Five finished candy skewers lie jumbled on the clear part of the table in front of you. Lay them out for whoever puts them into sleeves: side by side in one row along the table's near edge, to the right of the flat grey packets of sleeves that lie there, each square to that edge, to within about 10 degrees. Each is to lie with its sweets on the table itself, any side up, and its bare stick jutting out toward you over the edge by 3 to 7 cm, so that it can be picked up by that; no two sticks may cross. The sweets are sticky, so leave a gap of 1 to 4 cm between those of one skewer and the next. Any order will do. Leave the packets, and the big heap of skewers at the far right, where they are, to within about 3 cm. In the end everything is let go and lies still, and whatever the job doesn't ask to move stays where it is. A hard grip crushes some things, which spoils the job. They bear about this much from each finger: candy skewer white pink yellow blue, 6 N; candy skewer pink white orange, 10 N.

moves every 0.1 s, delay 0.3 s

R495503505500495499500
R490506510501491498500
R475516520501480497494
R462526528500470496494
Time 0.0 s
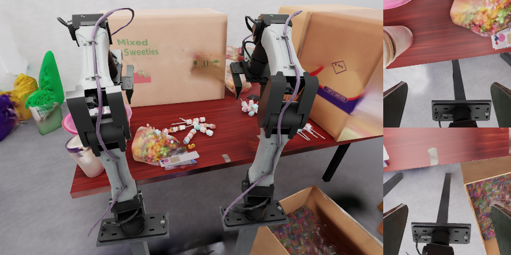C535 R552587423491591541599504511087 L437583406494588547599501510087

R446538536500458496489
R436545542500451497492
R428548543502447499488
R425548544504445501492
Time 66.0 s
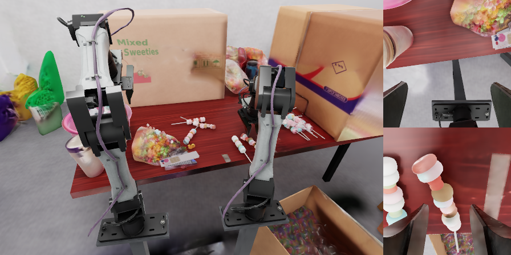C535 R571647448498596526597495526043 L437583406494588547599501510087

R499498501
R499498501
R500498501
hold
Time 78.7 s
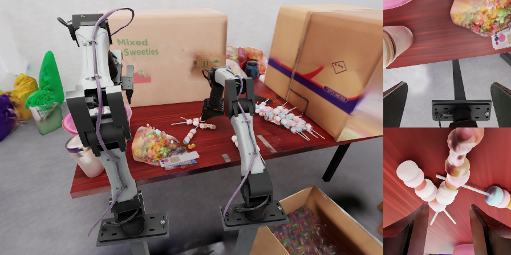C535 R515647476486599509489508401043 L437583406494588547599501510087

R500522496496499498500
R500514498
R500507499
R500506499
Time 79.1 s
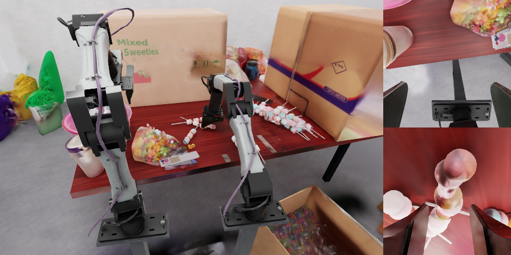C535 R515656475487599502489500401043 L437583406494588547599501510087

R500506499
R500506499
R500506499
R500506499
R500505500
R500503501
R500501502
hold
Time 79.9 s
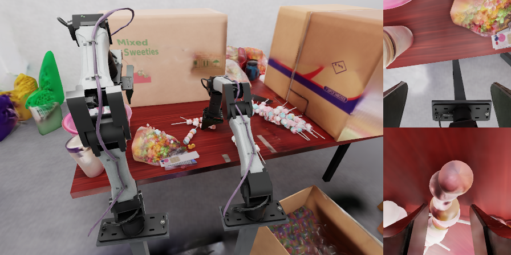C535 R515659474488599500489498401043 L437583406494588547599501510087

hold
hold
hold
hold
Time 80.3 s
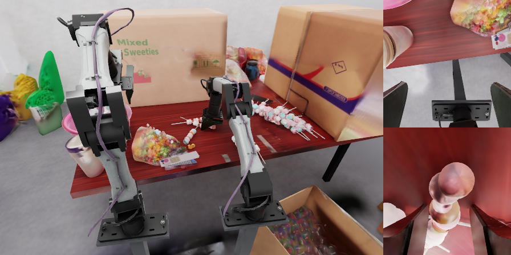C535 R514659474488599500490499401043 L437583406494588547599501510087

R501498501
R501499501500500500495
R500498501500500500495
R500498501500500500495
R501498501500500500495
R500498501500500500495
R500498501500500500495
R500499500500500500495
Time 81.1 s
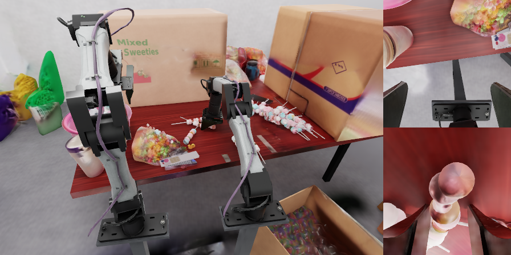C535 R514659474488599500490499401038 L437583406494588547599501510087

R501500499499500500495
R501502498499500500495
R501502498499500500495
R501502497498500500495
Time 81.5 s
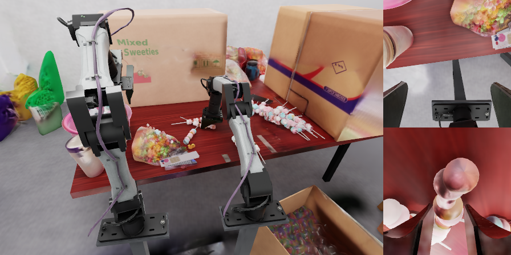C535 R514658475487599501490500401031 L437583406494588547599501510087

R501502497498500500495
R501502497498500500495
R501501497499500500495
R501501498499500500495
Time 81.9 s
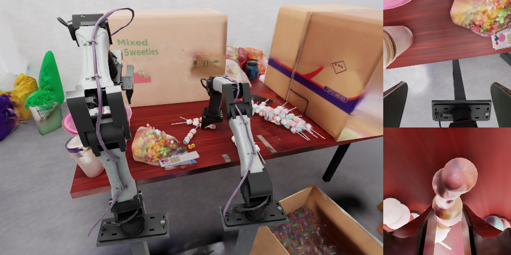C535 R514658475487599501490500401025 L437583406494588547599501510087

R501501498499500500495
R501501498499500500495
R500497499500500500508
R499492500501500500500
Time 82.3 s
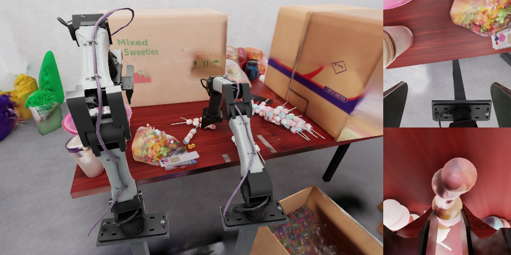C535 R514658475487599501490500401022 L437583406494588547599501510087

R499482501504500501500
R499471503506500501500
R499460505509500502500
R499449507511500502500
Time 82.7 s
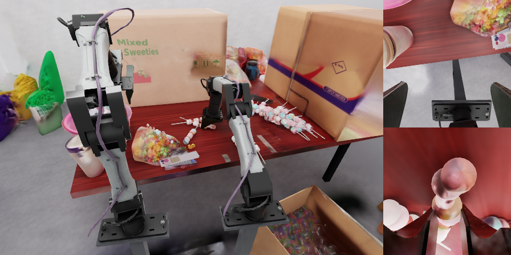C535 R514659475488599501490499401022 L437583406494588547599501510087

R499447508512500502500
R499450508511500502500
R499459507510500502500
R499466506508500502500
R499468506508500501500
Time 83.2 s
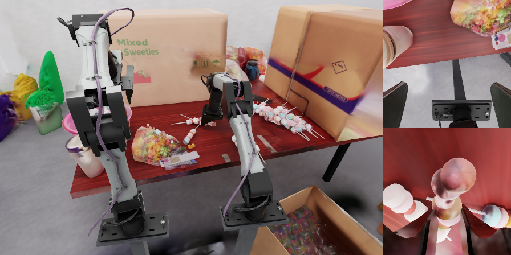C535 R514653475487599504490503401022 L437583406494588547599501510087

R498468506508500501500
R498468506508500502500
R499468507508500502500
R499470507508500501500
R499478505506500501500
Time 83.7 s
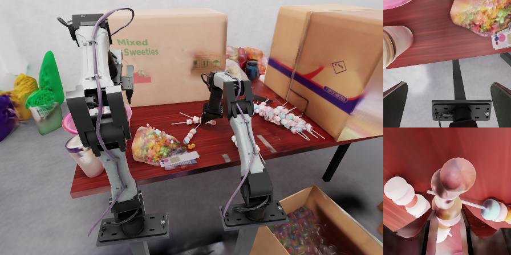C535 R514652475487599505490503401022 L437583406494588547599501510087

R499488504504500501500
R500498503
R499503502
R499504502
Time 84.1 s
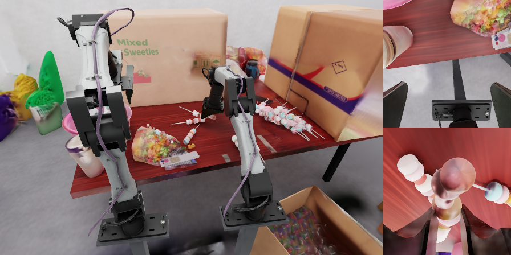C535 R514644476486598511490509401022 L437583406494588547599501510087

R499504502
R500504502
R500504502
R500504502
R499504501
R499504500
R500504499
R501504498
R501504498
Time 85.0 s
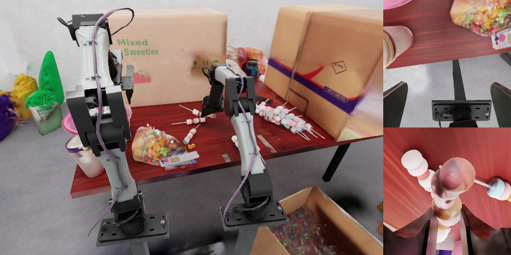C535 R514643477485598512490511401022 L437583406494588547599501510087

R500502499
hold
hold
R502496500503494498500
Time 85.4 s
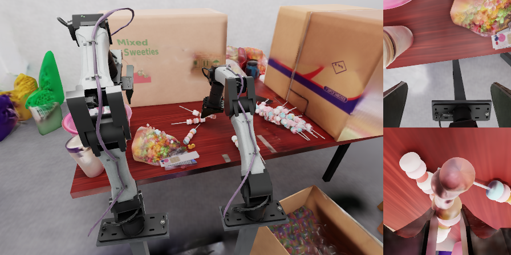C535 R514644477486598512490510401022 L437583406494588547599501510087

R504491499506487497500
R509489492508475493500
R514485486511465489500
R521482481513455485500
R526482478514448483500
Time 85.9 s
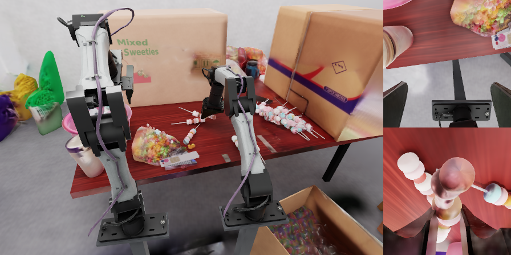C535 R514645476486598511497511401022 L437583406494588547599501510087

R530487477512444481500
R532492477510443479500
R534496477508443478500
R534496476507443477500
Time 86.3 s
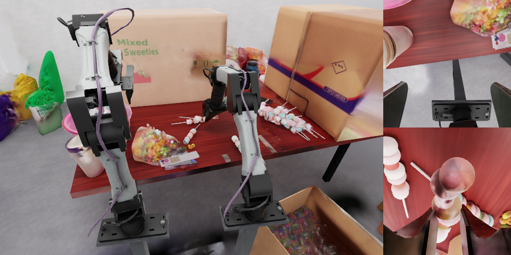C535 R519643467490599513540516410022 L437583406494588547599501510087

R533494476507443477500
R532492478506442477500
R531492479505442477500
R528494480503442477500
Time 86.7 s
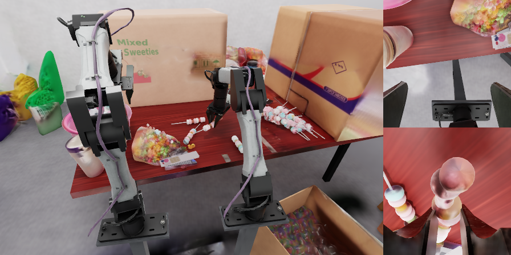C535 R528644457499599514583509445022 L437583406494588547599501510087

R526501478499445478500
R525507477496448478500
R522515479494458481500
R519520480492466484500
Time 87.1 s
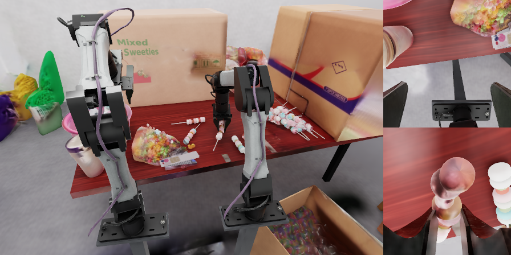C535 R537645448508598516600492498022 L437583406494588547599501510087

R513520487492479489500
R509520492493488492500
R506517497495494494500
R506520495494497494500
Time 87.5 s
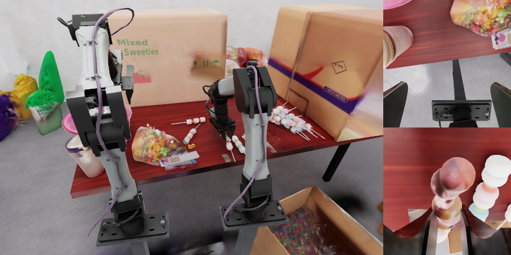C535 R542651438516598511590481539022 L437583406494588547599501510087

R505518494494498495500
R505515495495499495500
R504511496496499495500
R504509497497499496500
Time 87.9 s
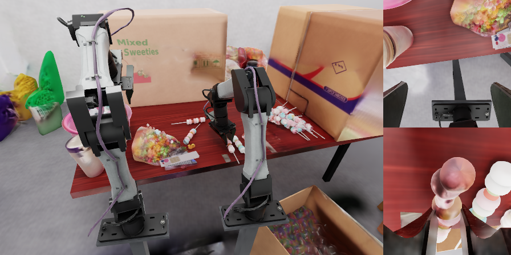C535 R543654438518598509587480545022 L437583406494588547599501510087

R504508497497499496500
R504508497497499496500
R504508497497499496500
R503507497497499496500
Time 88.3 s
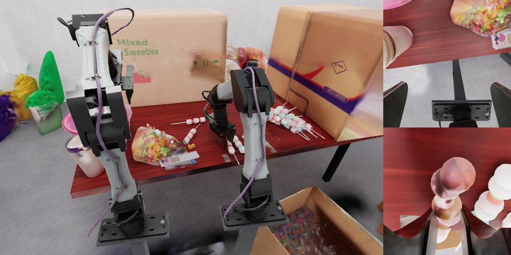C535 R543655438518598508587480546022 L437583406494588547599501510087

R502504498498499497500
R501501499
hold
hold
